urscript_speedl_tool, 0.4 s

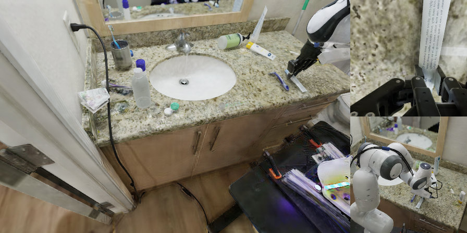R 555 489 632, -3 100 6, -96 -1 -29, 19. Camera 509, 2 79 61, 100 -3 0

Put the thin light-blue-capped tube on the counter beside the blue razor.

speedl(in_tool([0.000, 0.002, 0.006, 0.00, 0.00, 0.00]), a=5)
rq_move(254)
